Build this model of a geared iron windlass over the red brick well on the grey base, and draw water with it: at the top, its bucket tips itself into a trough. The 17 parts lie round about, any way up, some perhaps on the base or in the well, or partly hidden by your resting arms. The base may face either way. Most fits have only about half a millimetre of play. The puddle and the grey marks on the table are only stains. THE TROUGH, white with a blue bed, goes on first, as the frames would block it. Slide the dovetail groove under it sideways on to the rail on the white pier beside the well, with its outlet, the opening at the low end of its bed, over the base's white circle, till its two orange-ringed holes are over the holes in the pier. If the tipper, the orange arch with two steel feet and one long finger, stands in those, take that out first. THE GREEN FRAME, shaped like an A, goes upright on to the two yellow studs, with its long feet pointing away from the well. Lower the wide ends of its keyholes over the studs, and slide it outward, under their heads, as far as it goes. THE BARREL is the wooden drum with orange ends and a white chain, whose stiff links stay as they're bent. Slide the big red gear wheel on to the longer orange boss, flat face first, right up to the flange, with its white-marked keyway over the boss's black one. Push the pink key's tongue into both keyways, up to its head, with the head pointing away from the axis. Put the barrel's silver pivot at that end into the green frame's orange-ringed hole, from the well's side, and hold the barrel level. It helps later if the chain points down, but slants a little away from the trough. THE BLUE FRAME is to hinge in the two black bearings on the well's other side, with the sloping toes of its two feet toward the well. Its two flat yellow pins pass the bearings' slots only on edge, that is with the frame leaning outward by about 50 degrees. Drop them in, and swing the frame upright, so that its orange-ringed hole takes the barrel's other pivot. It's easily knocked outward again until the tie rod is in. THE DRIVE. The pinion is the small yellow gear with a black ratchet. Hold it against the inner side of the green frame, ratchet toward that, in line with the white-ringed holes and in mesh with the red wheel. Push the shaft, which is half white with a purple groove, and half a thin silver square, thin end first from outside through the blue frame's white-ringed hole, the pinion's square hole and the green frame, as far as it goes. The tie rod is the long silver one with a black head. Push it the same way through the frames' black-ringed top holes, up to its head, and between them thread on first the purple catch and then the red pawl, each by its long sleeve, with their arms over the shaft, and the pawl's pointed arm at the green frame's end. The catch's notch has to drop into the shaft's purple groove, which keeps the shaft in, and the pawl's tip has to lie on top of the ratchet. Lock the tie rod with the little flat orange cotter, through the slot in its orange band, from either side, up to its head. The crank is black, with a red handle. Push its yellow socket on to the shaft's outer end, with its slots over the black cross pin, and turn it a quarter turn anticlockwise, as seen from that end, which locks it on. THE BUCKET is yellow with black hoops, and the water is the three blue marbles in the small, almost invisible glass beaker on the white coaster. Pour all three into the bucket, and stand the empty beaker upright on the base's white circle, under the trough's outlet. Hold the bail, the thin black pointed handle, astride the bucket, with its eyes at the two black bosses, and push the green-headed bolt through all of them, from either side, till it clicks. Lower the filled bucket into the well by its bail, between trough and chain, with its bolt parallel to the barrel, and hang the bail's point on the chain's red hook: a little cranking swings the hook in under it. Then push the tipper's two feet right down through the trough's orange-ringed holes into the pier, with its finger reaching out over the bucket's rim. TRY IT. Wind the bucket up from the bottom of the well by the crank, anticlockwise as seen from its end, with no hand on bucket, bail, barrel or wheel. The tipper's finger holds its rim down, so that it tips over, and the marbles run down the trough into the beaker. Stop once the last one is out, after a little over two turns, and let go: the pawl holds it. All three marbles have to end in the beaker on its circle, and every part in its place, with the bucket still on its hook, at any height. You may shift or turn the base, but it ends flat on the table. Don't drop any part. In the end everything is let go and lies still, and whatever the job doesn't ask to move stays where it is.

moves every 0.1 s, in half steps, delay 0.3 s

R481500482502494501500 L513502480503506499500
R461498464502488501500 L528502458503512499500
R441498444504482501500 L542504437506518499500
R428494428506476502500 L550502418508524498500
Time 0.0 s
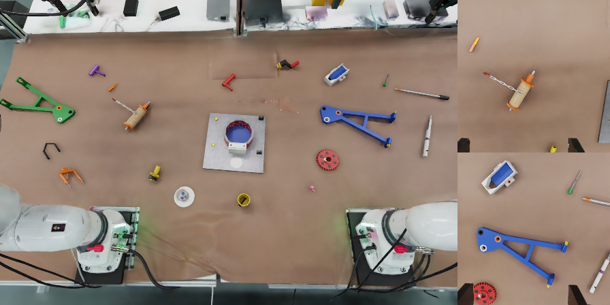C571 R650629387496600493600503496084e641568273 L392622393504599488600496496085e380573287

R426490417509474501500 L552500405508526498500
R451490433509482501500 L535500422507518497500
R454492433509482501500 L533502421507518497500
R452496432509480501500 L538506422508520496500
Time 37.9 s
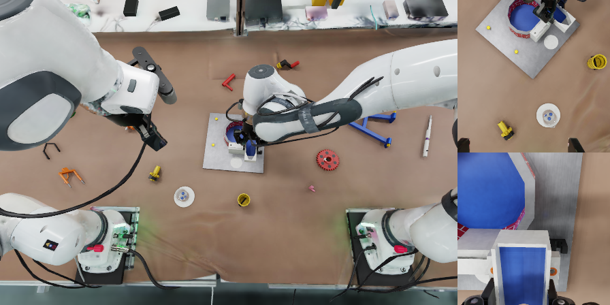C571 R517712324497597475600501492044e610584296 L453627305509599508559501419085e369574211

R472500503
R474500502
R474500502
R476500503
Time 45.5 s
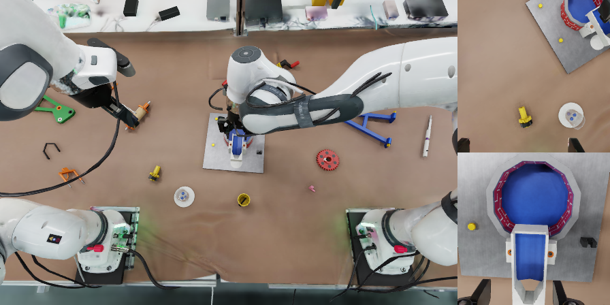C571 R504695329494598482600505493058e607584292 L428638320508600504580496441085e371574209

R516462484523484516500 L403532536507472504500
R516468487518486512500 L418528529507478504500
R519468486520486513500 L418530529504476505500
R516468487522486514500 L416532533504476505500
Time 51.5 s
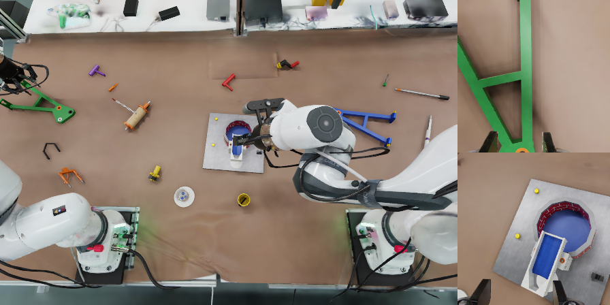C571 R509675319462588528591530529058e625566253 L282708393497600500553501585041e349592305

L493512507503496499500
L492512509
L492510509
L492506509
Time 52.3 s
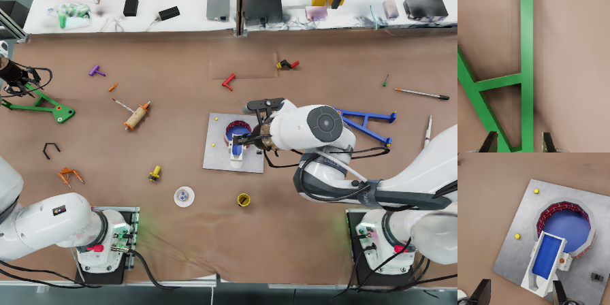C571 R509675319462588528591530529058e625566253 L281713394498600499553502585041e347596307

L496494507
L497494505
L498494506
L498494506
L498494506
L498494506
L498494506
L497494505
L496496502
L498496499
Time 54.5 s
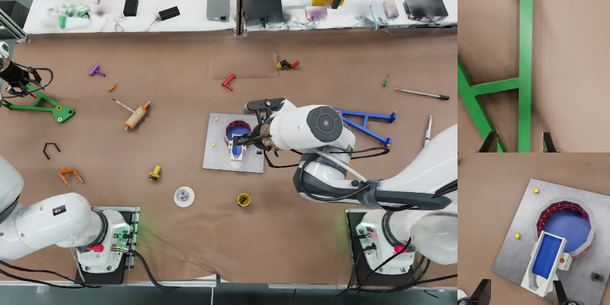C571 R509675319462588528591530529058e625566253 L281716395498600500551501586041e347597308

L509530501
L508532503
L506532502
L506532502
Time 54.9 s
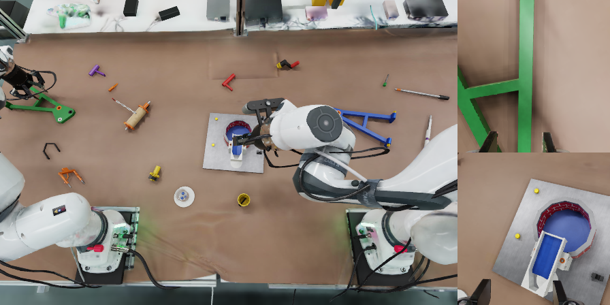C571 R509675319462588528591530529058e625566253 L281720395498600500551501586041e346599310

L506532502
L506530502
L507528504
L507522504
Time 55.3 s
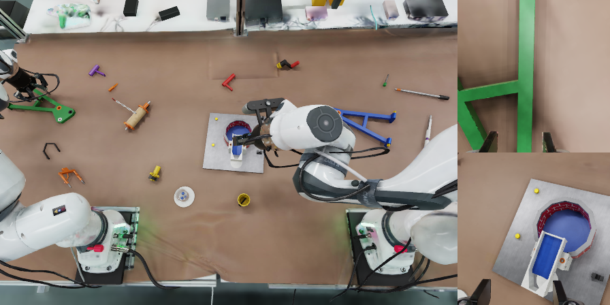C571 R509675319462588528591530529058e625566253 L281724394498600500550501586041e346601311

L505520503
L505520503
L504516505
L504516505
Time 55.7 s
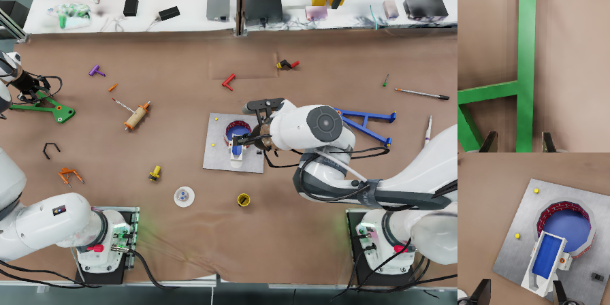C571 R509675319462588528591530529058e625566253 L281728394498600500550501586041e345603312

L504518505
L504514505
L504510505
L504506505
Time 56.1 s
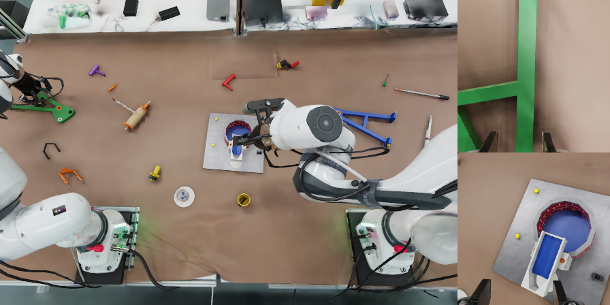C571 R509675319462588528591530529058e625566253 L281730394497600500550501587041e345604312

L504504508
L503504507
L502502504
hold
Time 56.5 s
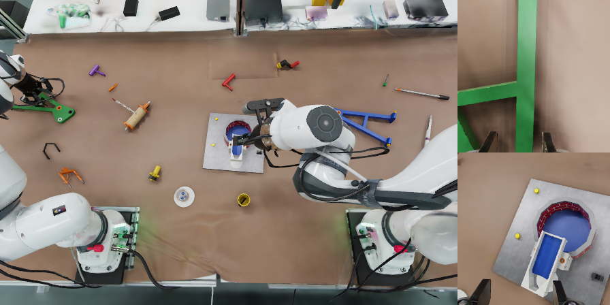C571 R509675319462588528591530529058e625566253 L281731394497600500550501587041e345604313

hold
hold
hold
hold
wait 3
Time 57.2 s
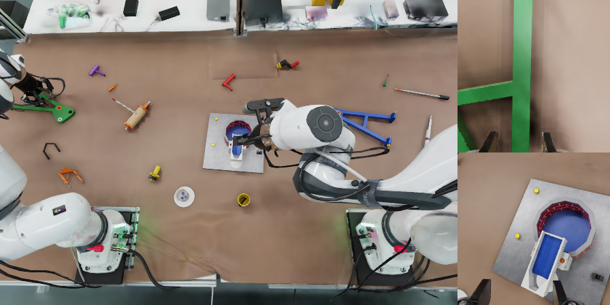C571 R509675319462588528591530529058e625566253 L282731395498600500550501586041e345604313

hold
hold
hold
hold
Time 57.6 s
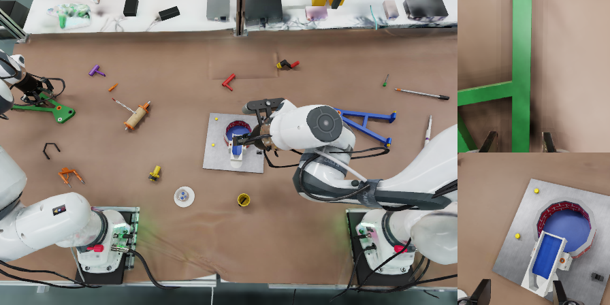C571 R509675319462588528591530529058e625566253 L282731395498600500551501586041e345604313

hold
L500500500498500499460
L500500500498500499460
L500500500498500499460
L499500497498500499475
L502500497498500499485
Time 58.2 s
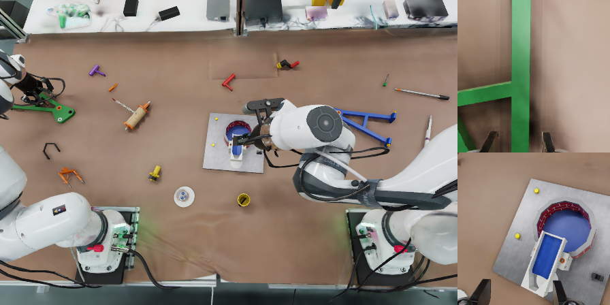C571 R509675319462588528591530529058e625566253 L282731395498600500551501586041e345605313

L502500497498500499485
L502500497498500499485
hold
hold
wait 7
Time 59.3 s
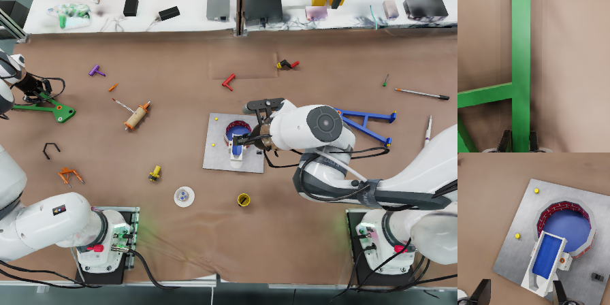C571 R509675319462588528591530529058e625566253 L281731395498600500551501586016e345605313

hold
L499480497
L498460499
L509434497498498499490
L517410497499498497490
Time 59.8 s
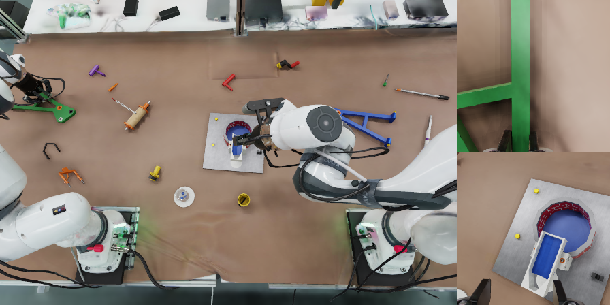C571 R509675319462588528591530529058e625566253 L282731395498600500551501586016e345605313

L550388490498498492490
L583378484497496486490
L603390480497496483490
L608410476498494484490
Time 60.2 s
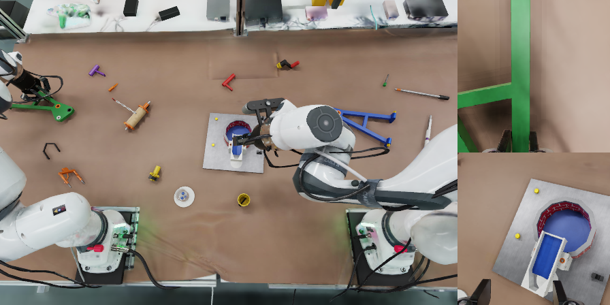C571 R509675319462588528591530529058e625566253 L283726395501600498551501586016e345603311

L605428472498492484490
L577450475498492489490
L575454474498492489490
L579454476498492489490
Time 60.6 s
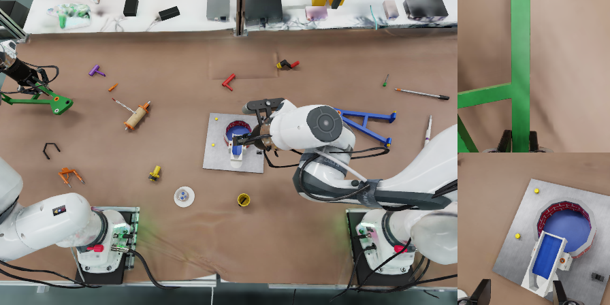C571 R509675319462588528591530529058e625566253 L294713394510599496551498586016e348595307

L589448475497492486490
L575454478498494489490
L578452477498494489490
L582452475498492489490
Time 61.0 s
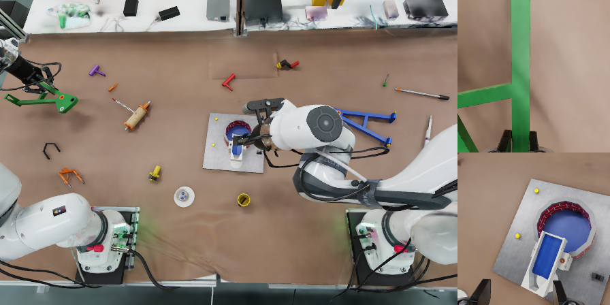C571 R509675319462588528591530529058e625566253 L307708391519598495550495587016e351590304

L590450474497492486490
L574456475497492491490
L577456475497492491490
L582456475498492489490
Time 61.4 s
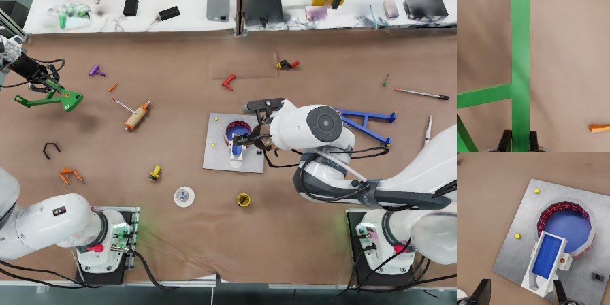C571 R509675319462588528591530529058e625566253 L316704390526596493549493587016e353587301

L593454473497492486490
L574462475497492491490
L575460474497492491490
L581460472496492488490
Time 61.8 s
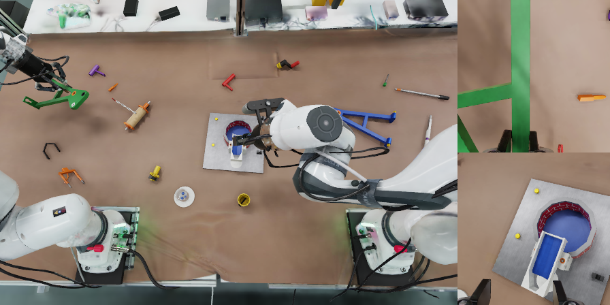C571 R509675319462588528591530529058e625566253 L329699388535593492547490588016e356583298

L591458472496492485490
L573464474495492489490
L575464474495492489490
L580464474495490489490
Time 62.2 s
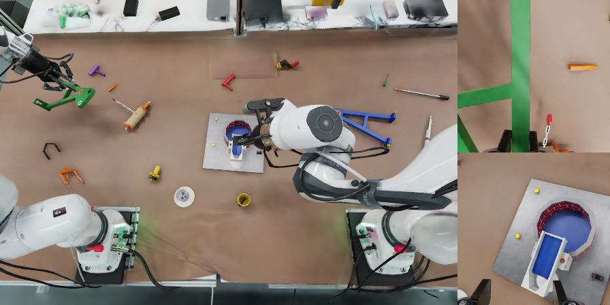C571 R509675319462588528591530529058e625566253 L341695386543590490545488588016e358581296

L591462472494490487490
L573466474497492491490
L577466472497492491490
L580464470495492489490
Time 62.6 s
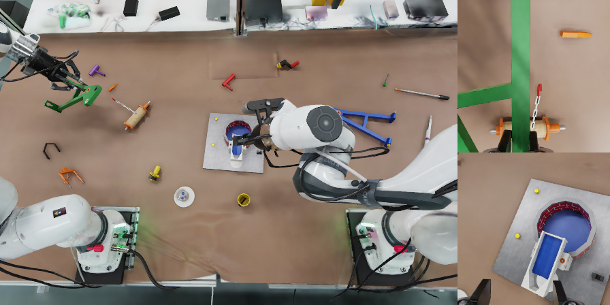C571 R509675319462588528591530529058e625566253 L352692384550586489543486589016e360579294

L590462469494490487490
L574468472495492489490
L577470472495492489490
L580470470493492488490
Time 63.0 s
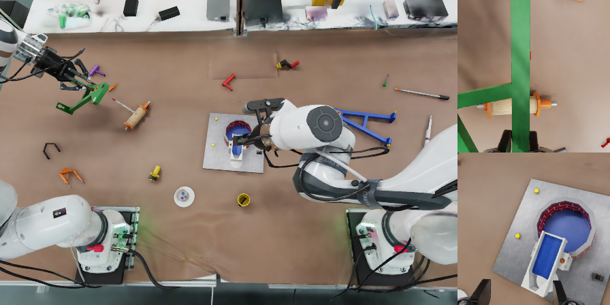C571 R509675319462588528591530529058e625566253 L364688382557581488541484590016e362577292

L590468469493490486490
L572472471494492491490
L575472471494492491490
L578470470493490488490
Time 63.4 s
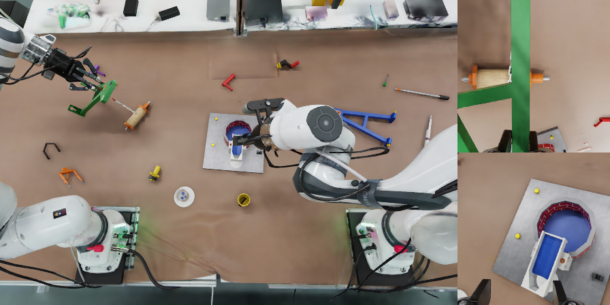C571 R509675319462588528591530529058e625566253 L375685380564575487539482590016e364575290

L589466468493490486490
L571474470492492490490
L574474468492492490490
L579474469492492490490
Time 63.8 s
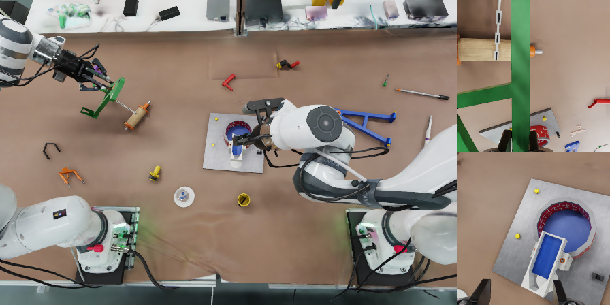C571 R509675319462588528591530529058e625566253 L387682378571569487536480591016e366574288

L589472468492490487490
L572476471494492491490
L574476468492492490490
L577476467492492490490
